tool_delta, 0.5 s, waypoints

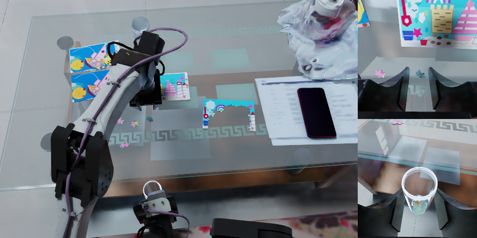R -75 831 231, -25 13 96, 97 -2 25, 51. L -99 763 473, -5 94 34, 100 2 9, 35. Camera 794, -1 87 49, 100 1 0

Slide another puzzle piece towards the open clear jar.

R500500500500500500489 L498502504500502500501
